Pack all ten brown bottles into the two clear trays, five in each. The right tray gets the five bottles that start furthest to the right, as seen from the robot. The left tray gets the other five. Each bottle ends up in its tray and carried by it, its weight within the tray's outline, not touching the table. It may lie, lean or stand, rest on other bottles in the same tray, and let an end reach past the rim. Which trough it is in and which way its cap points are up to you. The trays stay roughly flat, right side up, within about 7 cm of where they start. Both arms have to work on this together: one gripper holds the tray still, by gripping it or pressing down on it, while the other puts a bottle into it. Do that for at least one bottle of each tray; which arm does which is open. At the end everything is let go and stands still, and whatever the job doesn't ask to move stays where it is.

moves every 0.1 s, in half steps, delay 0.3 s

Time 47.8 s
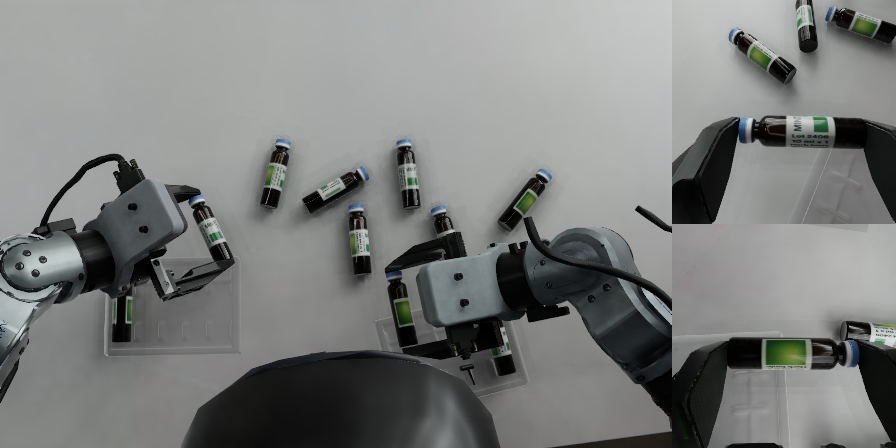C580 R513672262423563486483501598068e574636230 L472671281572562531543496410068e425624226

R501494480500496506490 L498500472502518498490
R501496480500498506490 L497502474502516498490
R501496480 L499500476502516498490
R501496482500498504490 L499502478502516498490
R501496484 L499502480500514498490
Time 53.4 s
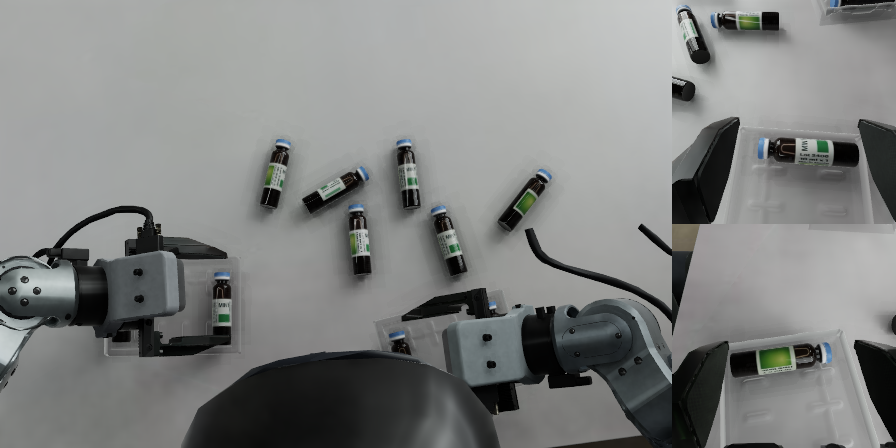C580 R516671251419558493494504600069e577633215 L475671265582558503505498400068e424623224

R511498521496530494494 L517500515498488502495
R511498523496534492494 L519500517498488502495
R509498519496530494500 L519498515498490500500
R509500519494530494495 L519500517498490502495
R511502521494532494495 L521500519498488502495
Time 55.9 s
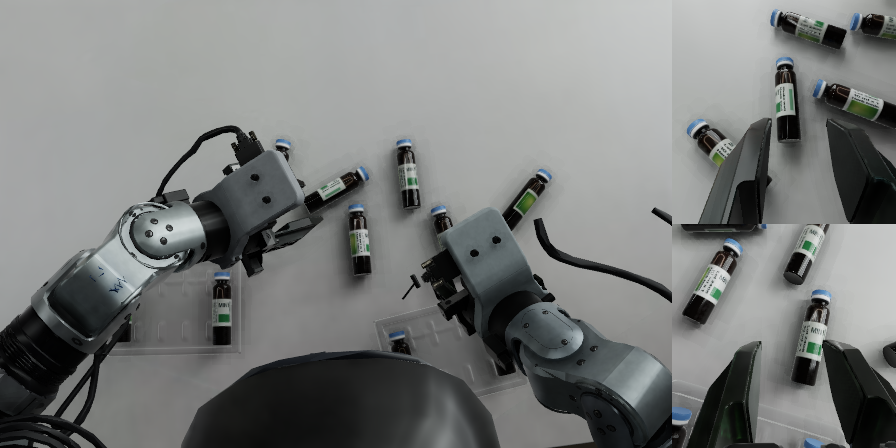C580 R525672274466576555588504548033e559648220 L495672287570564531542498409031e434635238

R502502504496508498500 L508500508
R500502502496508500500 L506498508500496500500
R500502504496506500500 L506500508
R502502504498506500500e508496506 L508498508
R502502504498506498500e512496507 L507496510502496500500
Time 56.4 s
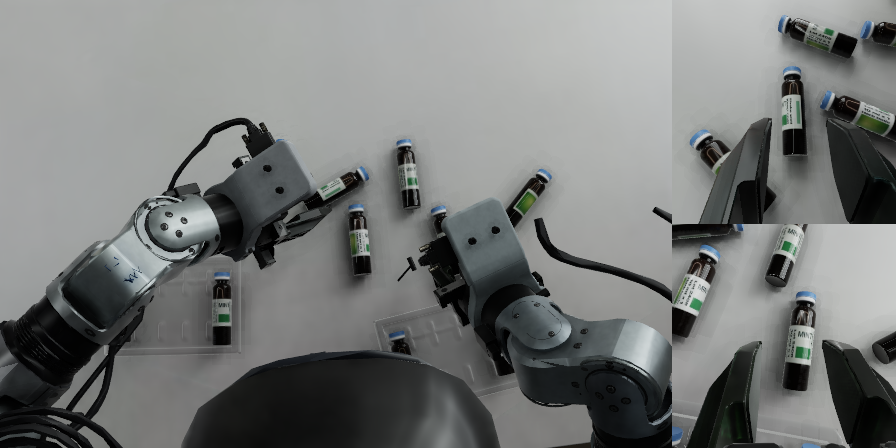C580 R526673277474578557592502539033e558649223 L497673289568565534545499411031e436636241

R498502504498508500500 L508498508
R494504502498506500500 L508498508
R498502504498506500500 L507496510502498500500
R500502504498506498500e518492509 L507498510
R498502504498506500500e523490511 L508498508500496502500
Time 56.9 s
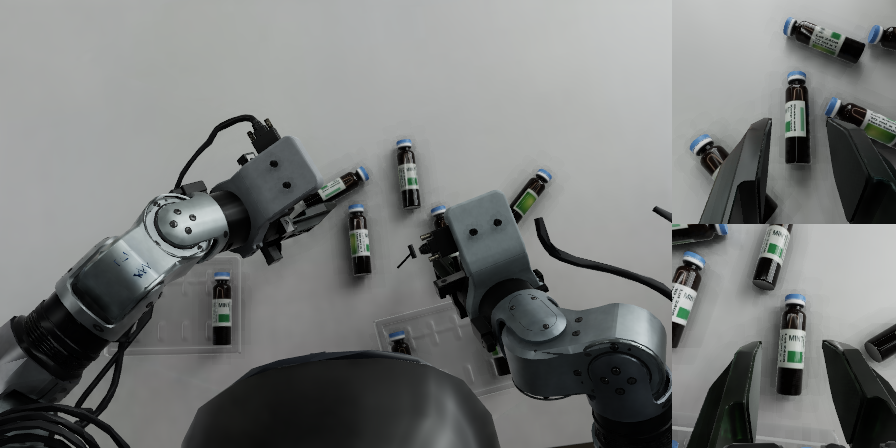C580 R527673278478579557594502533033e559648225 L498673291567565535547498412031e437637241

R498502504498506500500 L508498508
R492500504498508502500 L508498508
R496500504 L506496506
R496500500e516492507 L504498504
Re520490505 L502496502
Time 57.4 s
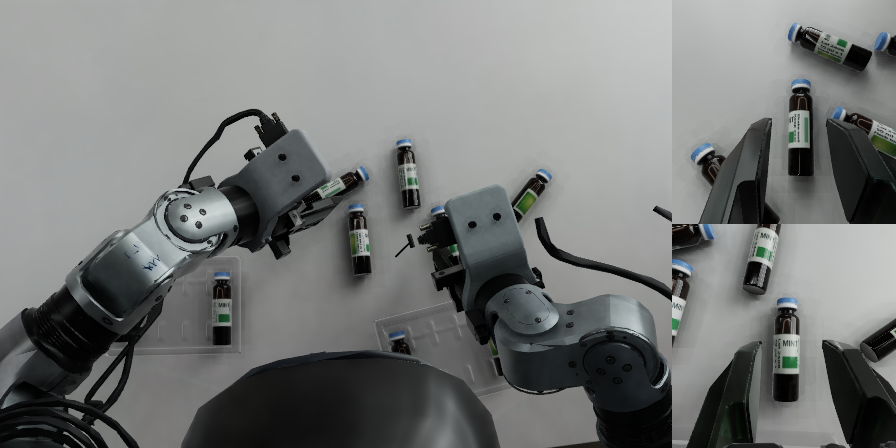C580 R527674279482580558596501528033e561647226 L499674292566566536549499413031e439638243

R496500500 L502496502
R492500500 L502494504
L502494504
L502496502
hold
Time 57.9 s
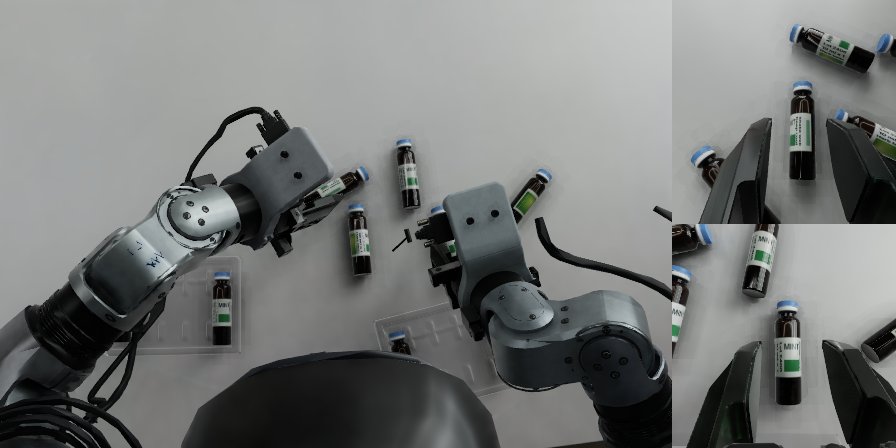C580 R527674279484580558597501525033e562647227 L499674292566566536549498413031e439638243

hold
hold
R500508500 L508502498502500500495
R498516500 L514508497502500498495
R498522500 L512518497
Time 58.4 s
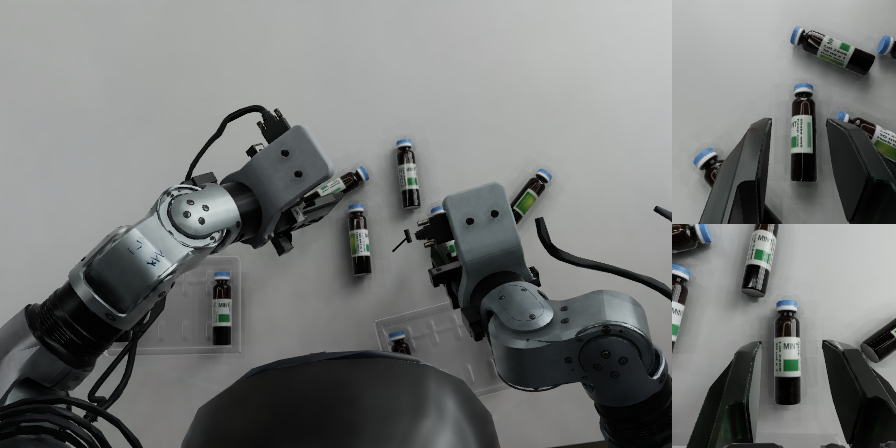C580 R527674279484580558597501526033e562647227 L499673293566566536549499413031e439638244

R496526498500498500500e511494491 L506526496
R498528498e513494491 L498532500
R500532498 L498534500
R498528498 L498530500
R502524500 L500526498
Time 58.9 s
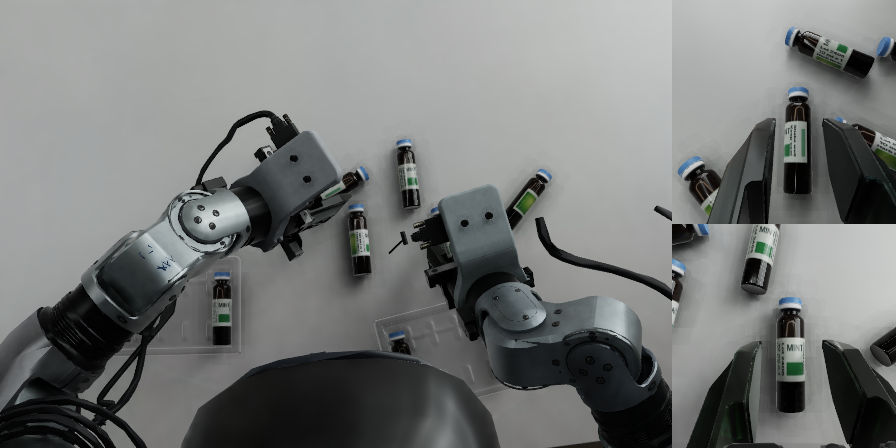C580 R527677280484580558596500527033e562646226 L501676292566565537550499413027e441639243

R500514498500500500475 L500516498500502502480
R502506498500502500475 L500510498500502502480
R500506494498500500486 L500506498500502502489
R500506492496500500490 L500506498500500502489
R500506492496500500490 L498506496500500502489
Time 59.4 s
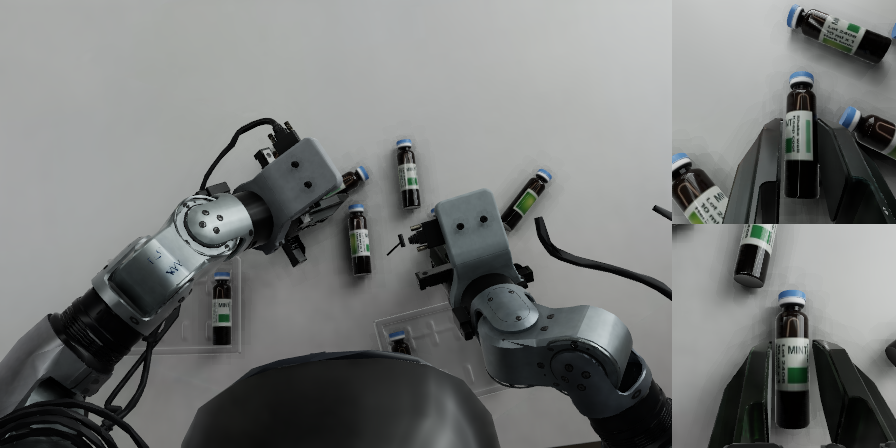C580 R526681280484579559596500526020e564646225 L501680293566565537549499413018e442641242

R500506492496500500490 L498504496
R502494494 L498492496
R502480494 L498480496
R500470494 L498470498
R498460502 L500460504
R498466508 L502468504
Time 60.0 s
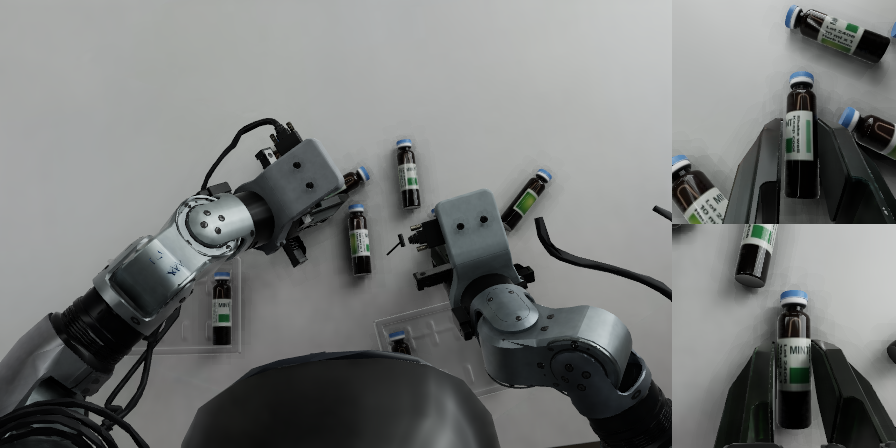C580 R526681280484579559597501526018e563646224 L501680293566565537549500413018e442641242

R496472502504500508490 L494474498500490494490
R494472494503500512490 L486474491500480492490
R495470490503500516490 L481470487501474490490
R493474488503500516490e519488483 L479474487501472490490
R495480488503502516490e519486477 L477480487501472488490
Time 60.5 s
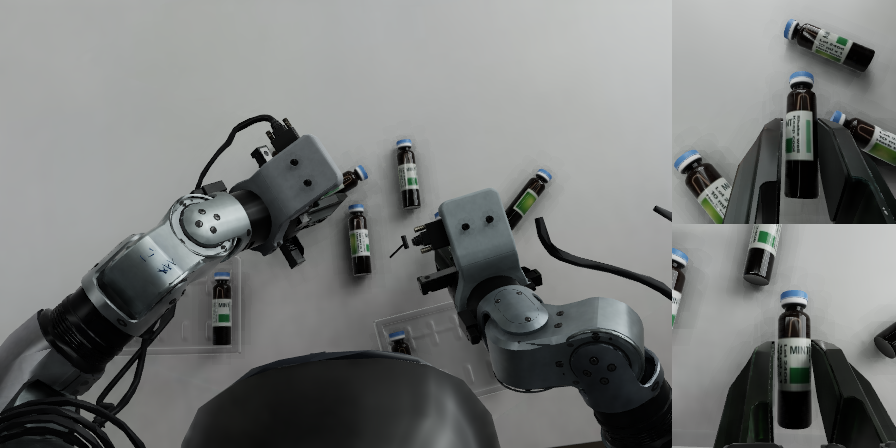C580 R527677278482581556596502527018e563646225 L500676291565566538552499414018e440640242

R491482487503502518490 L475484485503472490490
R490486493503502514490 L482484493504482492490
R494486496505502512490 L484482493504484492490
R494486492505502512490 L480484491502480492490
R495486488505502514490 L477488483501476490490
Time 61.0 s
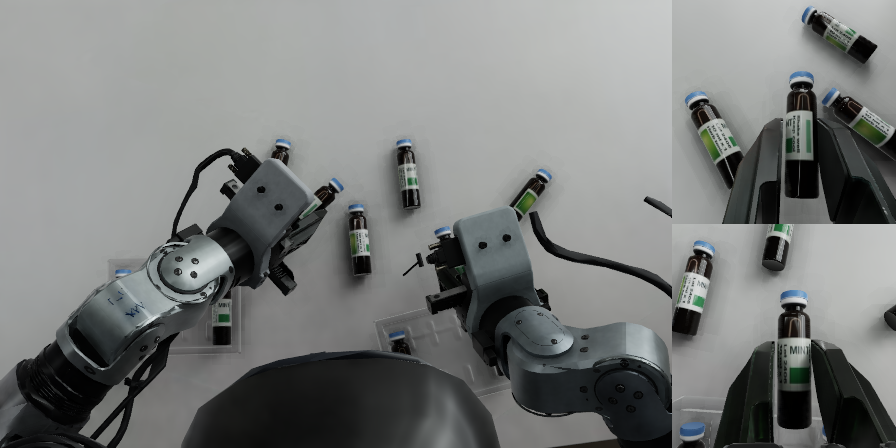C580 R526674273474579555596513526018e566644220 L495674287559563550568494427018e437642233

R496486494505500512490 L483484487503480490490
R496486494505500510490 L481484489504480492490
R496488492505502510490 L479486487502480492490
R495488488503502512490 L475488483502478492490
R496488492505502512490 L477488485502480492490
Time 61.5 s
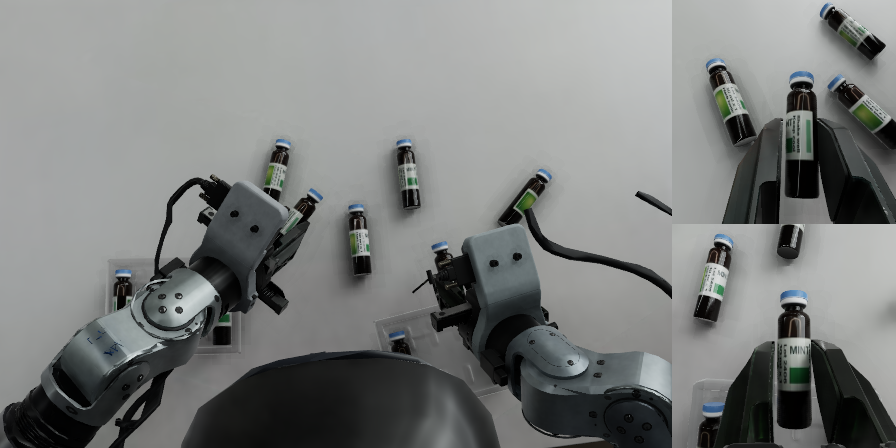C580 R525673270468577555594521526018e567643215 L491673284555561557577491437018e436643225

R495486490505500514490 L479488485502480492490
R497488490505502512490 L477488485502480492490
R495488490505502512490 L477490483502480492490
R493488490505502512490e513474477 L477490483502480492490
R493488488505500512490e515472477 L475490483502480492490
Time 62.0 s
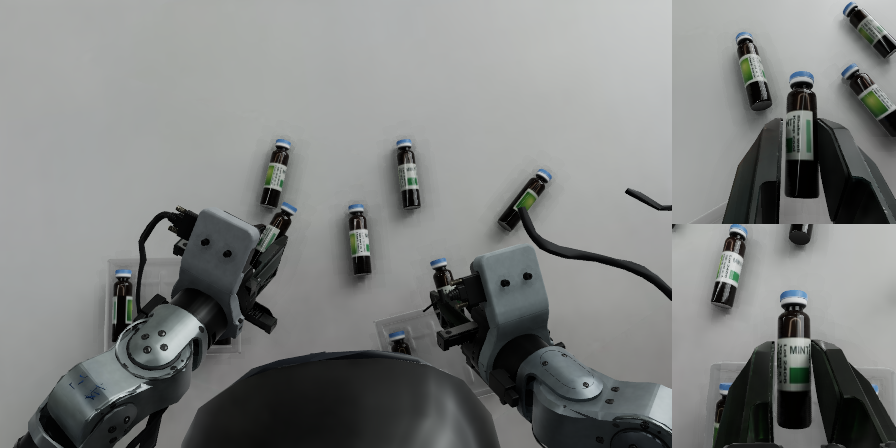C580 R524673266462574555592529525018e568639208 L485672280547559566586487451018e435642215

R489490485503500514490 L475490483502480492490
R489488485503500514490 L475490483504480492490
R491490485503500514490 L475490483504480492490
R492490492505500510490 L485490489504486494490
R492490492506500508490 L486490491502486494490
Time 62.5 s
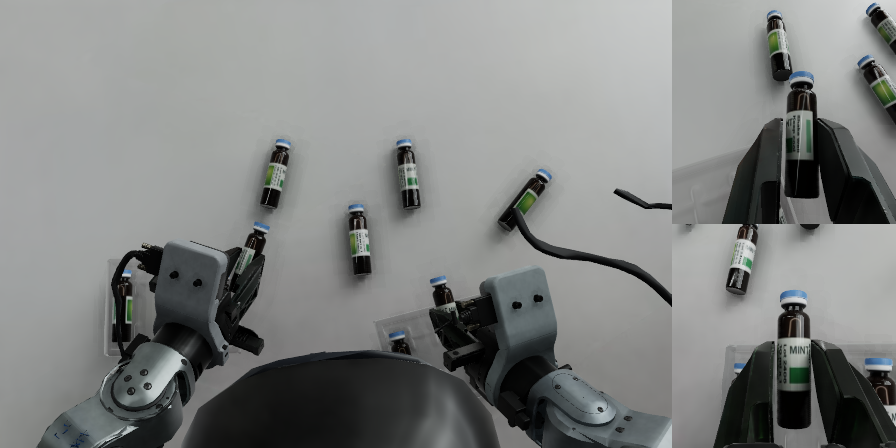C580 R523672262457571555590536525018e569635202 L480672275540558571591482463018e435640206

R492492492504500508490e509478490 L485492487502486494490
R493492488501500510490e511476491 L483496483500484494490
R493492490501500510490 L483494485502486496490
R493496490501502510490 L487492487502488496490
R495496490502500508490 L487494487502488496490
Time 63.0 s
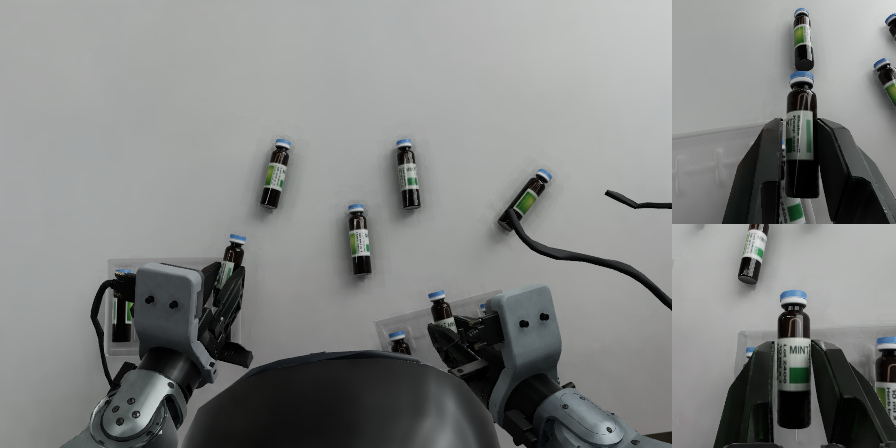C580 R523672258452568555587541525018e569630197 L475672272532556577595479476018e437637199

R496496492502500506490 L492494492502492496490
R496494494502500506490 L492496492500492496490e495484490
R496496494502500506490e510484499 L493496490500494496490e492482492
R494496494502500506490e512484501 L493500486498492494490
R494496494 L495502484498492494490
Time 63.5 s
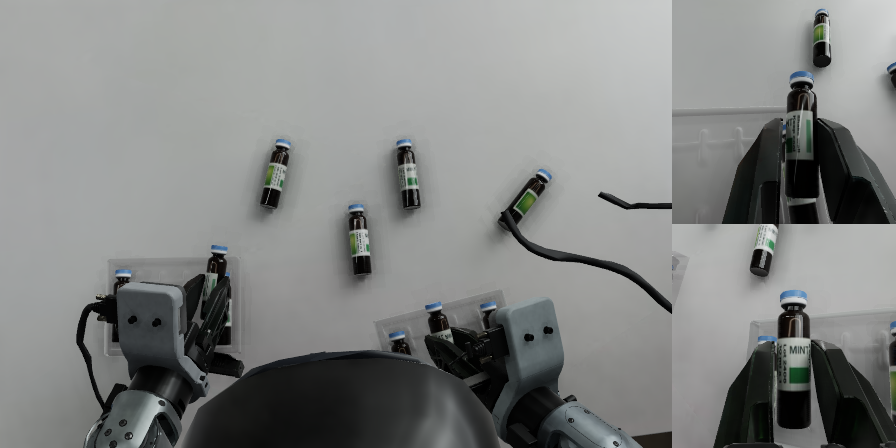C580 R522672256448565555585546525018e570627195 L472672270526555579596478484018e438635194

R494496494502502506490 L495502486498494496490
R496496494 L495500488498494496490
R496496494 L495500490498494498490
R496496496502502504490 L494500492498494496490
R496496494e508488502 L497500490498494496490
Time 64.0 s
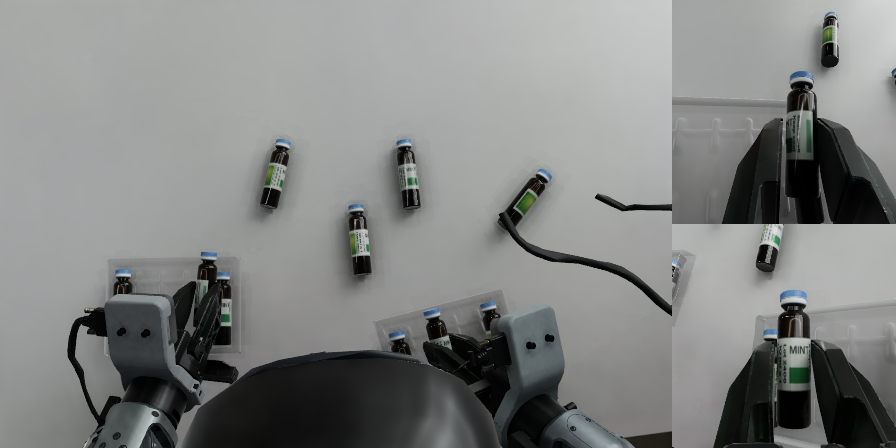C580 R521671255446564555584548525018e571625195 L470671268523554581596476488018e438633192

R496496496502502506490e510488505 L495500490498494496490
R496496494 L497500488498494496490e494486496
R496496496500502506490 L495500490e492484498
R496496494 L497502488498496496490
R496496494 L497504486496494496490
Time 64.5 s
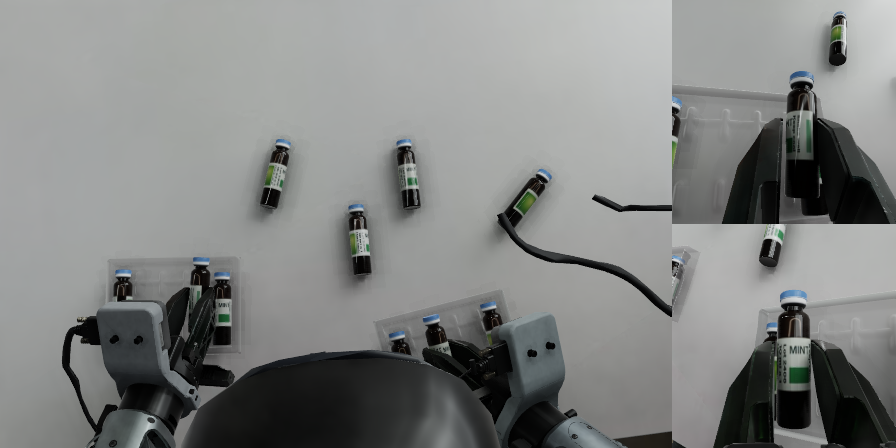C580 R521672253445563556583550525018e572623194 L468671267521554582596475492018e438632190

R496496494500500504490 L497504486496494496490
R496496496 L499502488498496496490
R498496498 L500502492
L500502494
L500502494
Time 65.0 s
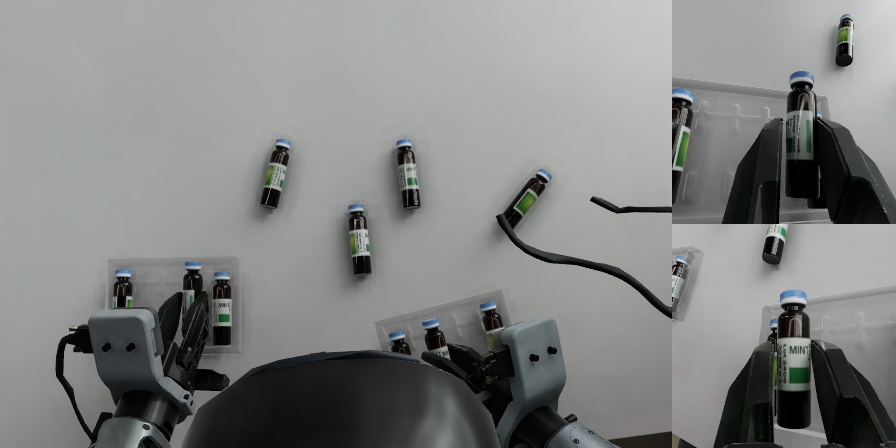C580 R521671252444562555582552525018e572622194 L467671266519554582596474495018e438630190

L502502494
L502502494
L502500494
L502500496
hold
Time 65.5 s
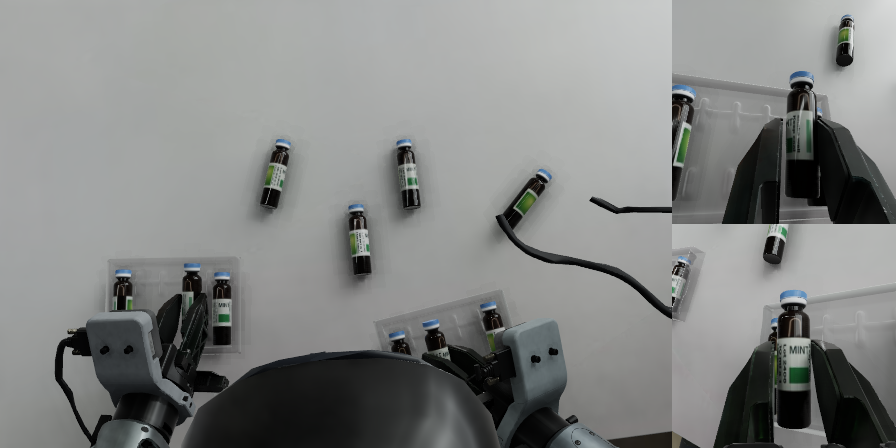C580 R521671252444561555582552525018e572622194 L467671266519554582596473496018e438630189

hold
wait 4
R498512500 L500512500
R496524498 L498524502498498502490
R498524500 L496524502
R500522498 L496522500
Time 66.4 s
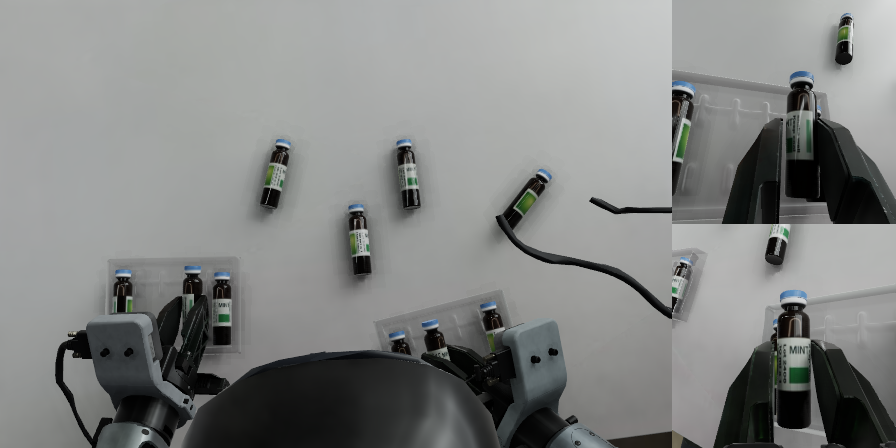C580 R521671252443561556581553525018e572622194 L467671265519554582596473496018e438629189

R500518500 L496522498
R500516502 L498518500
R500512502 L498512500
R502508502500500500514 L498508500500500500514
R502504502502500500507 L498506500500500500507
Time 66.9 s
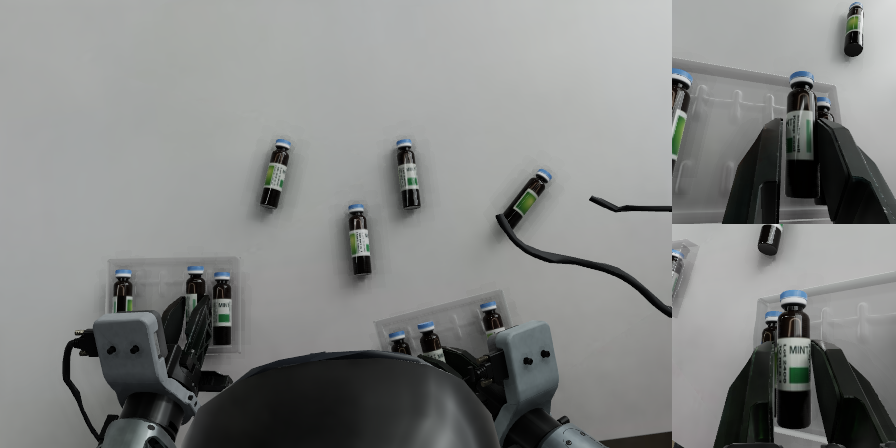C580 R520675252443561556581553525018e571624194 L467675266518555582596473497018e439632189

R502504502 L498504500
R502502502
R502504500
hold
hold
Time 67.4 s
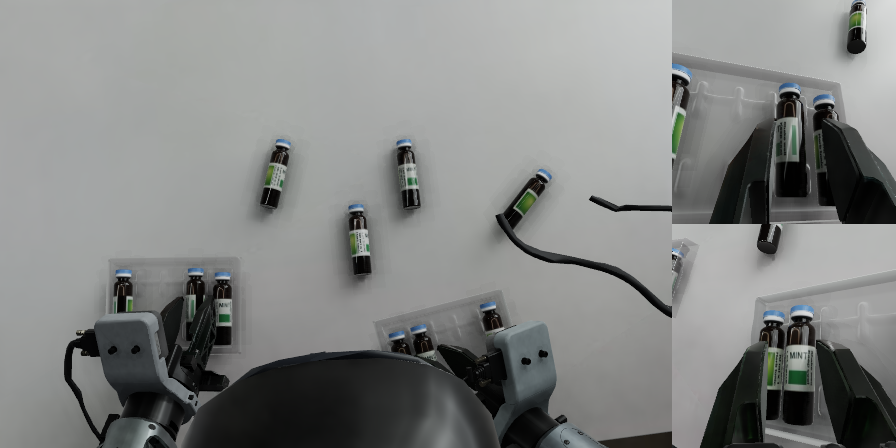C580 R520676252443560556581553526026e570625194 L467676266518554582596472497025e440632189

R502490500 L498490500
R504478502 L496476500
R506468502 L494466500
R503472510500502498500 L501470510500502502500
R501478516500504496500e517496517 L511478521500504506500
